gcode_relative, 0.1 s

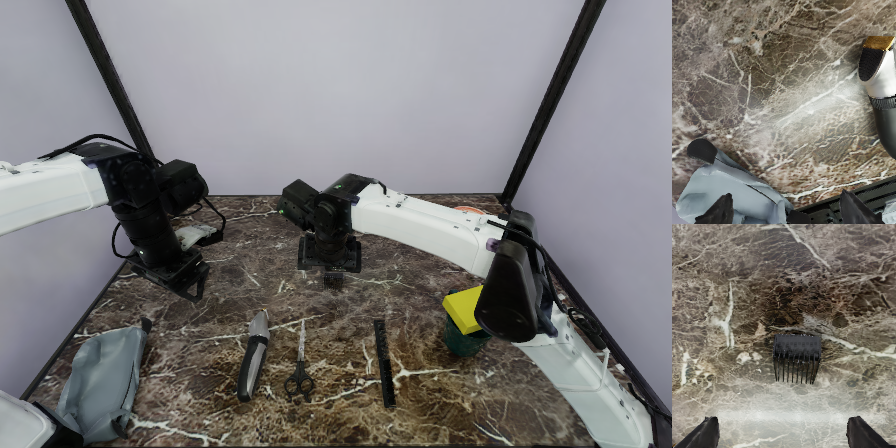R 346 19 94, 38 5 -92, -2 -100 -7, 75. L 240 281 151, -1 1 -100, -45 -89 0, 63. Camera -88 1 581, 76 0 -65, 0 -100 -1

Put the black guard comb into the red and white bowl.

T1 G91 G1 X0.2 Y-0.4 Z-0.8 A-0.1 B0.0 C0.1 S75.5
T2 G91 G1 X0.0 Y0.0 Z0.0 A0.0 B0.0 C0.0 S64.4
